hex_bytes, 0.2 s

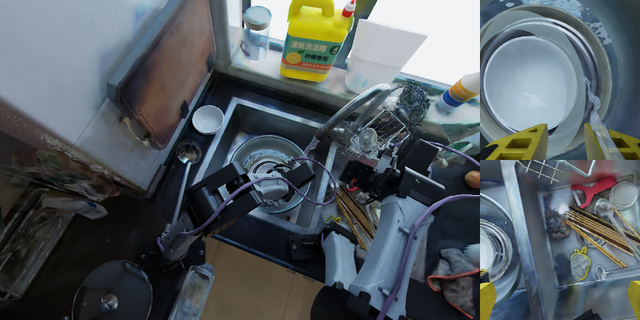R 342 626 178, 17 93 31, 87 1 -50, 94. L 139 836 235, 12 94 33, 80 11 -58, 26. Camera 969, -1 93 37, 100 1 0

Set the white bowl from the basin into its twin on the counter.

8008008008008008000008007FB7F8800800800B9B
